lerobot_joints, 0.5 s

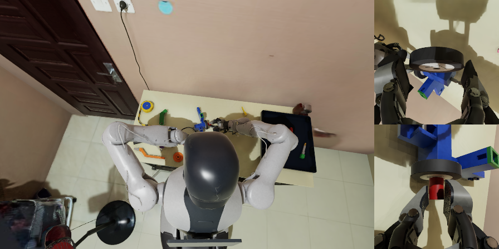R joints -160 57 113 -85 -50 9 -37, 457 -107 44, 24 83 -50, 74 18 65, 20. L joints -27 -59 43 -120 98 -18 -3, 328 2 94, 15 -55 -82, -2 83 -56, 69. Camera 26 56 1227, 34 1 -94, -1 -100 -1
{"right_j1.pos": -159.8, "right_j2.pos": 57.1, "right_j3.pos": 112.8, "right_j4.pos": -85.1, "right_j5.pos": -50.5, "right_j6.pos": 8.6, "right_j7.pos": -37.5, "right_grip.pos": 17, "left_j1.pos": -27.5, "left_j2.pos": -59.1, "left_j3.pos": 43.1, "left_j4.pos": -119.7, "left_j5.pos": 97.5, "left_j6.pos": -17.5, "left_j7.pos": -3.4, "left_grip.pos": 57}

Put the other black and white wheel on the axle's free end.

{"right_j1.pos": -159.8, "right_j2.pos": 57.1, "right_j3.pos": 112.8, "right_j4.pos": -85.1, "right_j5.pos": -50.5, "right_j6.pos": 8.6, "right_j7.pos": -37.5, "right_grip.pos": 0, "left_j1.pos": -21.6, "left_j2.pos": -50.1, "left_j3.pos": 41.7, "left_j4.pos": -114.9, "left_j5.pos": 88.3, "left_j6.pos": -12.9, "left_j7.pos": 2.1, "left_grip.pos": 23}
